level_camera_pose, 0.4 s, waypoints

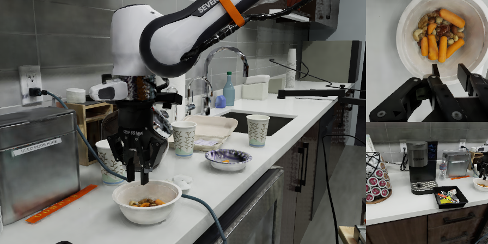R -97 269 677, 0 100 -1, 89 -1 -46, 32. Camera 372, 0 21 98, 100 0 0
R476567419500600499589499454032

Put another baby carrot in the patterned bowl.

R477587419493600503588508453024
